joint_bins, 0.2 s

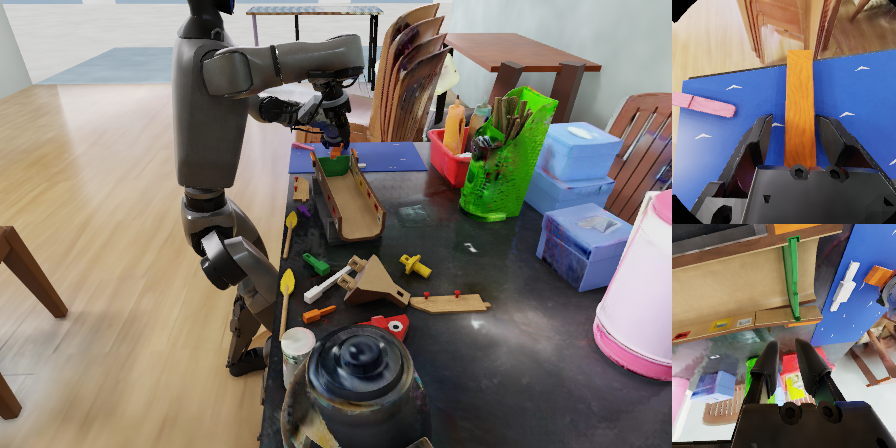R joints -107 -38 97 -22 -9 30 69, 274 -11 158, 31 -1 -95, 36 92 11, 18. L joints -48 5 19 47 -33 14 57, 357 238 23, 34 58 -74, 87 -50 0, 49. Camera -124 -886 519, 33 78 -54, 92 -39 0

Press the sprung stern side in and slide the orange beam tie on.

128 128 128 128 128 128 128 58 129 128 128 126 128 129 129 149
